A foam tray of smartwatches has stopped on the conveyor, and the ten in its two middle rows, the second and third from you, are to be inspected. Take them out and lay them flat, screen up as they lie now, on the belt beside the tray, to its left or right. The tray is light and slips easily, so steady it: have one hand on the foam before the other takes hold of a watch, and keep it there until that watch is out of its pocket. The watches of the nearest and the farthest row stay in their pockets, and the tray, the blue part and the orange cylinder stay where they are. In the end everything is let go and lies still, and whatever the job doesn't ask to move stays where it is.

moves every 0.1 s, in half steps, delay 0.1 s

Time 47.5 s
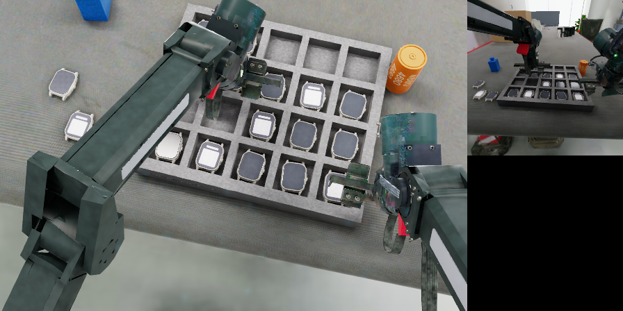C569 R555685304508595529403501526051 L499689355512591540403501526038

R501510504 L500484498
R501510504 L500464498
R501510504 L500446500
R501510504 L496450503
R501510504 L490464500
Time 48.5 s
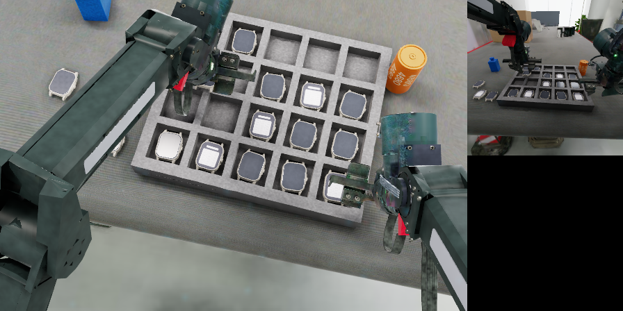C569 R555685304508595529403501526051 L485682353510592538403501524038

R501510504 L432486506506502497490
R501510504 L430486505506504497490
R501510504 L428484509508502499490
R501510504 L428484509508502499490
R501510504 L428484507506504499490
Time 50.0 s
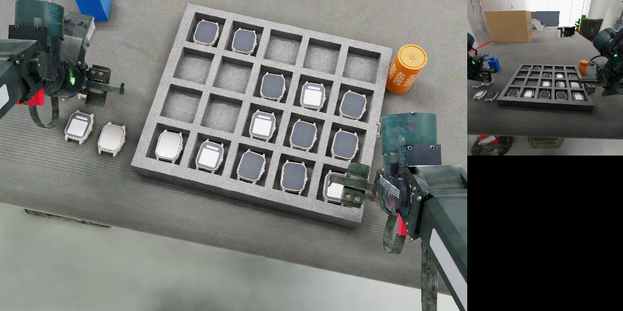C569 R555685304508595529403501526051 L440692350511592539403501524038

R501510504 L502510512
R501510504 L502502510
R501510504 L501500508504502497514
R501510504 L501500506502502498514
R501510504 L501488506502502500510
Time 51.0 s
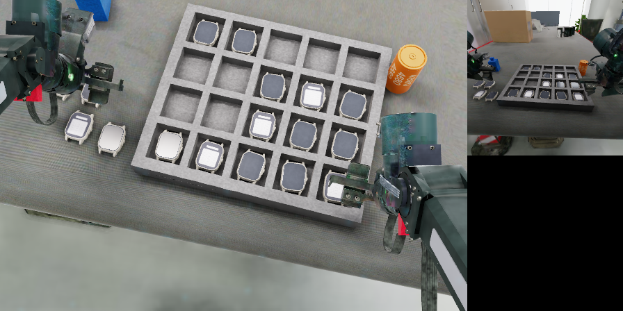C569 R555685304508595529403501526051 L440684352511591541403501525050

R501510504 L562476485496500501490
R501510504 L572486481496500501490
R501510504 L568490483498500500493
R501510504 L568488485498498500500
R501510504 L568490485498498500500
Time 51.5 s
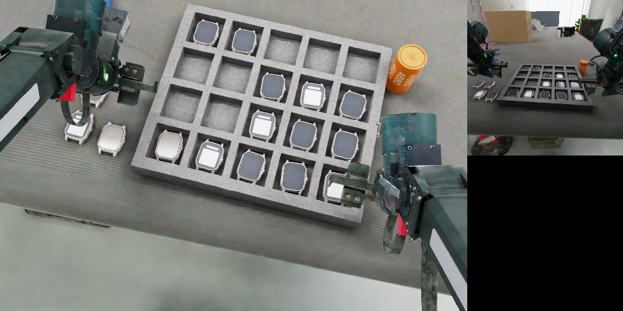C569 R555685304508595529403501526051 L456682347512592536404502526040

R501510504 L574492484496498501500
R501510504 L551496489
R501510504 L548498487
R501510504 L555496488498496502500
R501510504 L572496485496498503500
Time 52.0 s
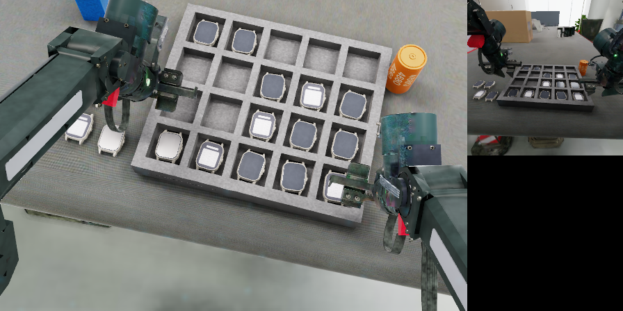C569 R555685304508595529403501526051 L471681344510593534403501525040

R501510504 L556498486
R501510504 L548498487496498503500
R501510504 L553498488
R501510504 L572496483496498503500
R501510504 L556498484
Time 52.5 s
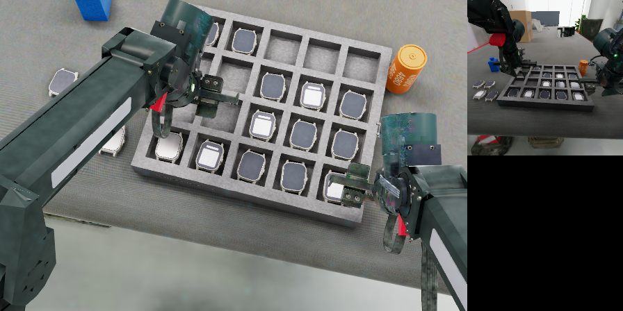C569 R555685304508595529403501526051 L487681340510594531403501526040

R501510504 L550498485496500501500
R501510504 L552498486496498503500
R501510504 L568498483496498503500
R501510504 L554498482
R501510504 L540502485
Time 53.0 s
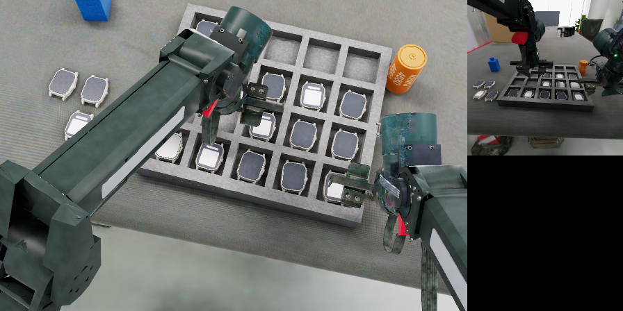C569 R555685304508595529403501526051 L501681336510596528404502527040

R501510504 L531502492496496503500
R501510504 L535502494
R501510504 L532504488
R501510504 L521502490
R501510504 L512506498
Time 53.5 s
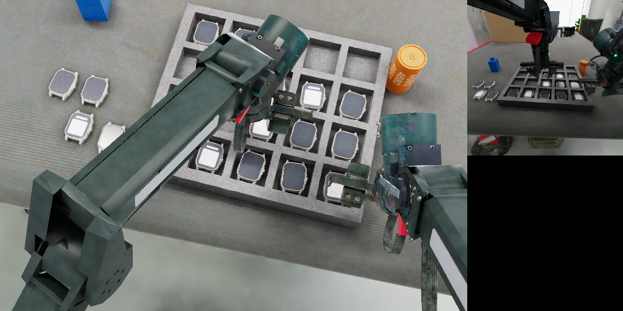C569 R555685304508595529403501526051 L509682334509596526403502526040

R501510504 L508508501
R501510504 L508510501
R501510504 L510510498500500502500
R501510504 L510506500
R501510504 L504508501
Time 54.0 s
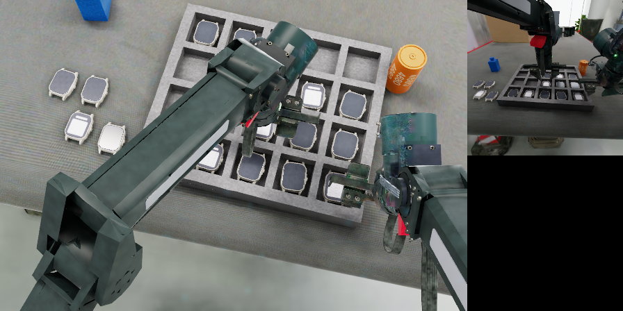C569 R555685304508595529403501526051 L511684333508596526403502525040

R501510504 L500508502
R501510504 L498506502
R501510504 L498504502
R501510504
R501510504 L501494506
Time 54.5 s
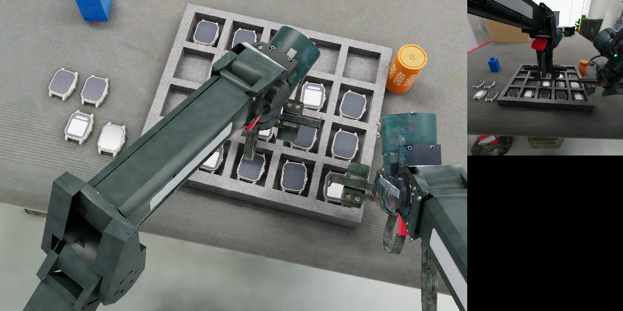C569 R555685304508595529403501526051 L511686333508597525403501525040

R501510504 L501494506
R501510504 L501496504
R501510504
R501510504
R501510504
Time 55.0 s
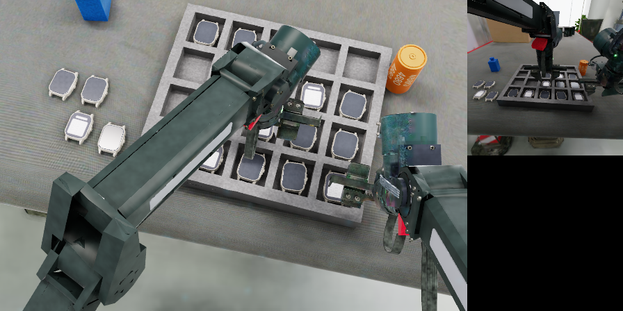C569 R555685304508595529403501526051 L511686333507596526403501525040

R501510504
R501510504 L500502502
R501510504 L500506502
R501510504 L500512502
R501510504 L500518500
R501510504 L500516500
R501510504 L498514500
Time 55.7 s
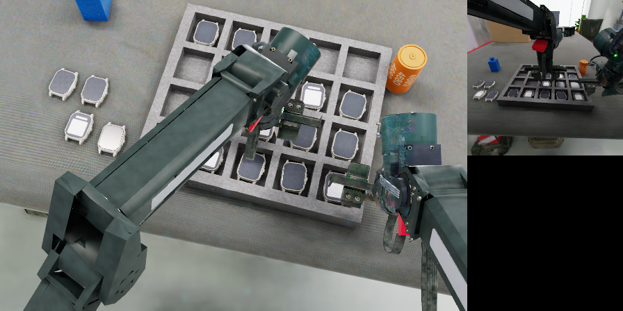C569 R555685304508595529403501526051 L511687334508596526403501525040

R501510504 L498512500
R501510504 L498510500
R501510504 L498506500
R501510504 L498504500
R501510504
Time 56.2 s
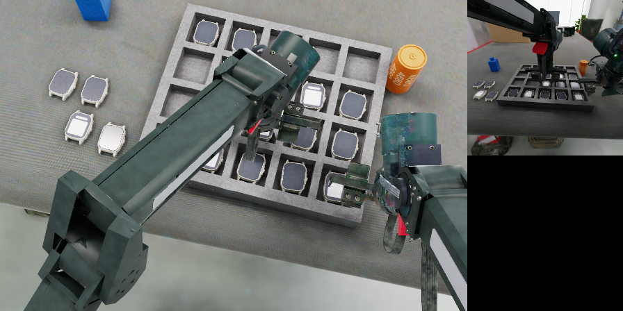C569 R555685304508595529403501526051 L511689334508596526403501525040

R501510504
R501510504
R501510504
R501510504
R501510504
R501510504
R501510504
R501510504
R501510504
R501510504 L500500498500500500490
R501510504 L500500498500500500490
R501510504 L500500500500500500492
R501510504 L500500500500500500492
R501510504 L500500500500500500492
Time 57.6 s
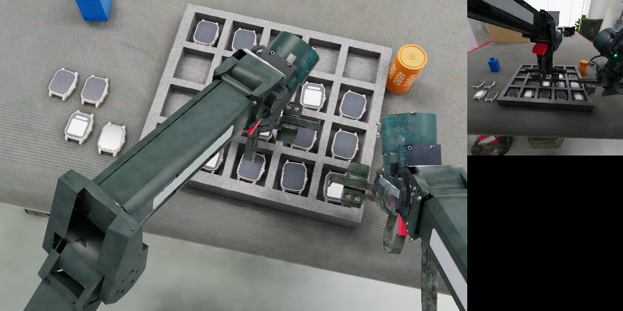C569 R555685304508595529403501526051 L511689334508596526403501525038

R501510504 L500492498
R501510504 L500482500
R501510504 L500464500
R501510504 L502448500
R501510504 L494458499
R501510504 L488470500
R501510504 L465482508
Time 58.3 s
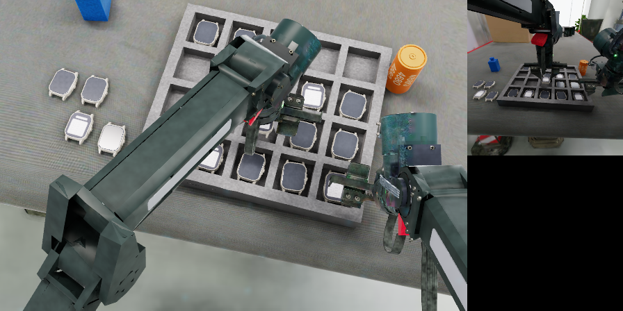C569 R555685304508595529403501526051 L510682334507596526403500525038

R501510504 L444484516
R501510504 L431486525
R501510504 L432488529
R501510504 L440490525503504495490
R501510504 L439490523503504495490
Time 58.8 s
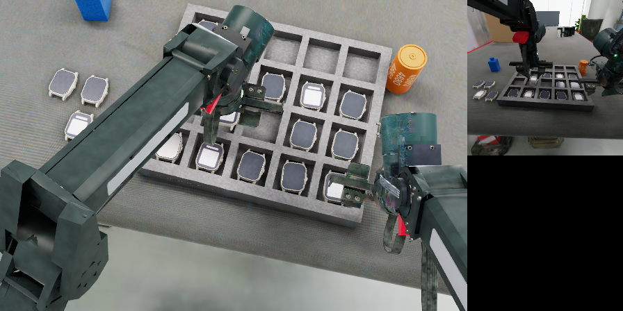C569 R555685304508595529403501526051 L494682337506597525403500524038

R501510504 L435488522
R501510504 L433488524
R501510504 L433488524
R501510504 L433490524
R501510504 L433488524
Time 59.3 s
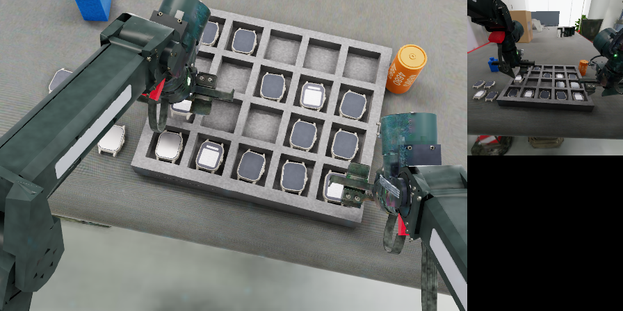C569 R555685304508595529403501526051 L476682342506597525403500524038

R501510504 L433488524
R501510504 L433490522
R501510504 L439490521
R501510504 L443504521
R501510504 L447516520
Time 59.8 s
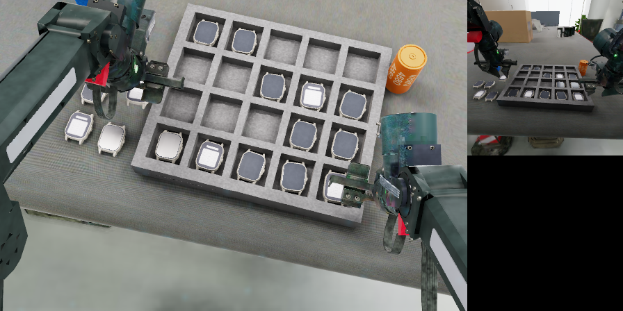C569 R555685304508595529403501526051 L459682346506597525403500523038

R501510504 L466538514
R501510504 L484558511
R501510504 L503554504
R501510504 L507534505
R501510504 L508512509
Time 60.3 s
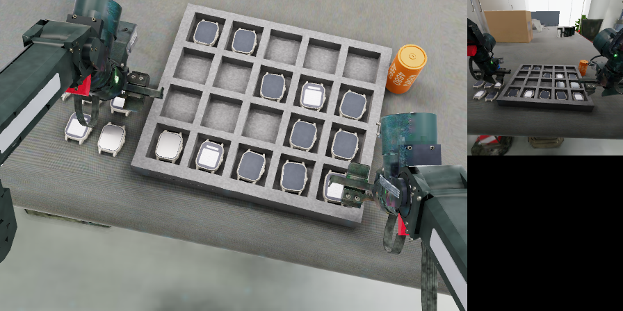C569 R555685304508595529403501526051 L453693347507597525403501524038

R501510504 L506504509
R501510504 L505502503502500498514
R501510504 L505500503502500498513
R501510504 L505488503502500498510
R501510504 L505476503
